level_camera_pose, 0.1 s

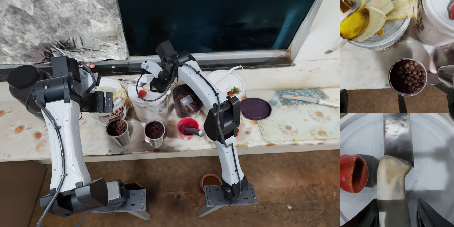R -78 634 551, -52 83 21, 39 1 92, 37. L -263 534 378, 0 89 46, 100 -1 2, 98. Camera 836, -1 84 54, 100 1 0
R480659388448583521539501592037 L434633344500589546600499502098

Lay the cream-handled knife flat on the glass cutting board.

R484648383447582522539500592032
